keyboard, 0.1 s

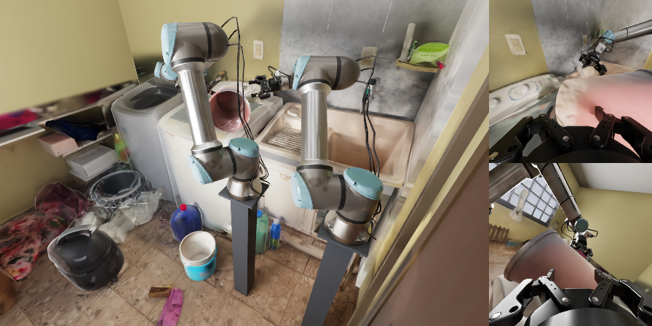R 29 382 1307, -98 16 -7, -15 -53 83, 88. L -179 400 1339, 84 45 30, 30 8 -95, 87. Camera 1442, 0 56 83, 100 0 0

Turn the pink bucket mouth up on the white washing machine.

R> d1 f1 k2 L> w1
